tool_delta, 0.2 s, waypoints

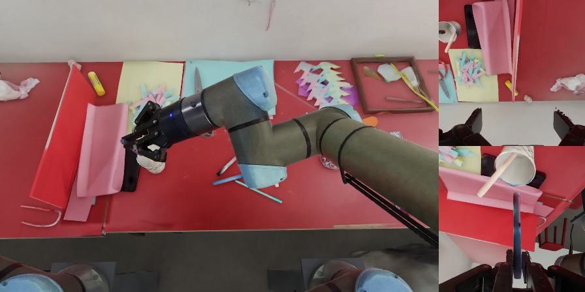R -189 527 242, -84 53 -7, 18 15 -97, 14. L -407 347 295, -1 89 45, -100 -1 0, 87. Camera 754, 1 91 41, 100 -1 0

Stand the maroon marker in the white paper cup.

R513501508500500500487
